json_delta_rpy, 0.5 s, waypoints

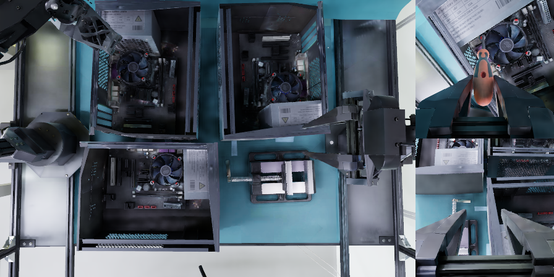R -1 -186 357, 0 71 -70, 100 0 0, 42. L 244 256 239, 13 -1 -99, -53 -84 -6, 22. Camera -19 14 830, 5 -2 -100, -1 -100 2

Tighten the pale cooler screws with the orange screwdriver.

{"right": {"position": {"x": 0.0, "y": 0.0, "z": -0.2}, "rotation": {"roll": -0.1, "pitch": 0.0, "yaw": 0.1}}, "left": {"position": {"x": 1.1, "y": 1.1, "z": -1.7}, "rotation": {"roll": 7.3, "pitch": 3.8, "yaw": -59.7}, "grip": 0.00}}
